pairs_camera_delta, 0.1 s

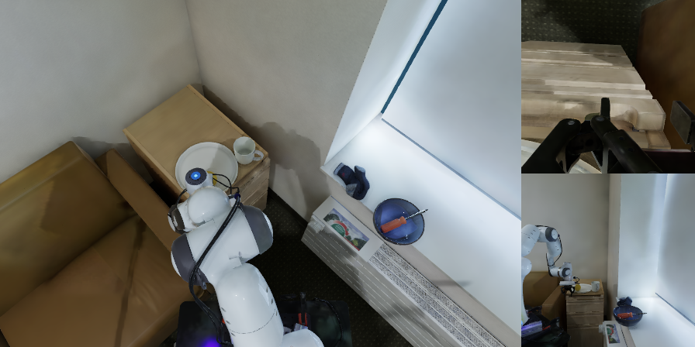R -209 161 1369, -2 45 89, -70 63 -33, 61. Camera 1290, 2 -44 -90

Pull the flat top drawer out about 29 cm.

position x=-2 y=+1 z=+6 rotation rx=+0.0 ry=+0.5 rz=+1.0 grip=-39
